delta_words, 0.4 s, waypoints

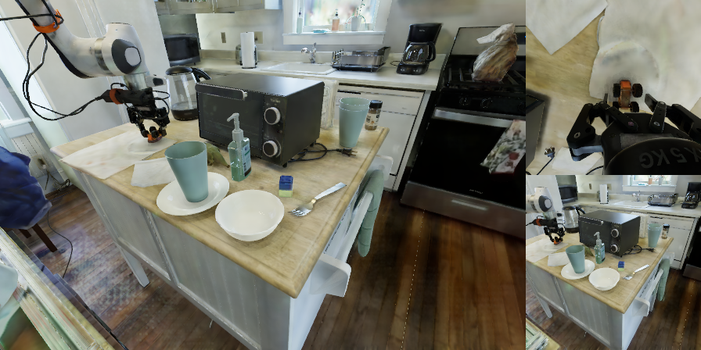R -418 325 805, -1 100 0, -97 0 23, 84. Camera 350, -2 54 84, 100 4 0

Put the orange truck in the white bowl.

R right 3 near 2 tipright 1 close 1
